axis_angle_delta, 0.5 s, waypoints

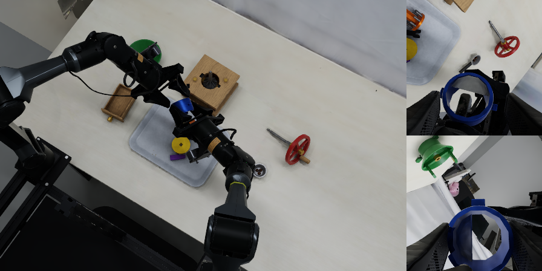R 300 2 222, 30 93 -20, -73 36 58, 54. L 310 30 246, 13 -67 -73, 55 -57 62, 62. Camera -31 -272 1307, 26 17 -95, 54 -84 0

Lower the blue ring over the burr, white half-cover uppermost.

right position: 0.0 0.0 0.0; gripper: 4.1
left position: 0.0 -0.8 -1.3; rotation: -0.16 0.99 0.00 1.1; gripper: 6.3
